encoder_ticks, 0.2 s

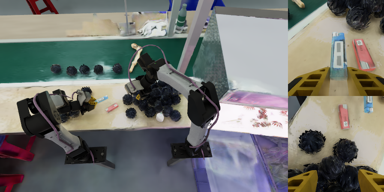R joints 33 104 86 -56 -30 -83, 285 6 162, -7 55 -83, 87 44 22, 48. L joints 25 99 40 -29 65 85, 287 251 69, 41 -81 -43, -89 -46 2, 20. Camera -129 -18 865, 49 -2 -87, -5 -100 0
2428,3227,3027,1409,1707,1103,48,2336,3174,2508,1723,2782,3018,20

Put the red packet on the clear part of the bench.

2427,3231,3027,1415,1704,1106,48,2342,3169,2483,1738,2795,3033,8
